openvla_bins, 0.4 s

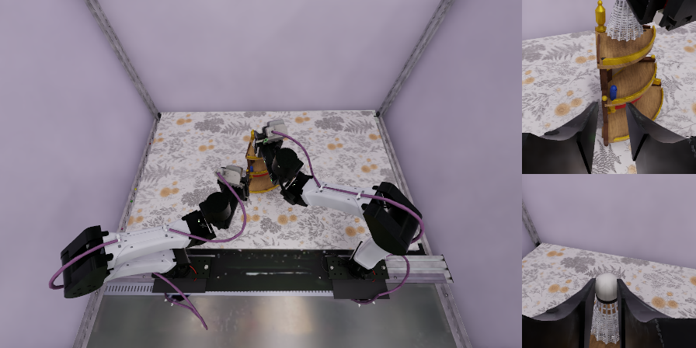R -4 -138 742, -31 -89 35, 95 -25 21, 22. L -61 3 752, 28 -81 52, 96 23 -16, 29. Camera 858, -2 -51 -86

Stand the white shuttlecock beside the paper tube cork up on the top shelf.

128 132 134 127 128 128 55 128 128 128 128 128 128 92
